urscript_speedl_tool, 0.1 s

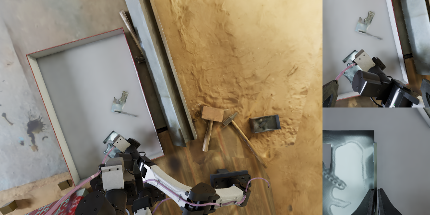R -137 837 -219, -45 82 36, 67 4 74, 4. L -92 491 -215, -2 90 44, 99 -3 11, 90. Camera 904, 8 100 -5, 100 -8 0

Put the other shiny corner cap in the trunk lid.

speedl(in_tool([-0.020, -0.035, 0.047, 0.00, 0.00, 0.00]), a=5) # right
rq_move(255) # right
speedl(in_tool([0.000, 0.000, 0.000, 0.00, 0.00, 0.00]), a=5) # left
rq_move(0) # left
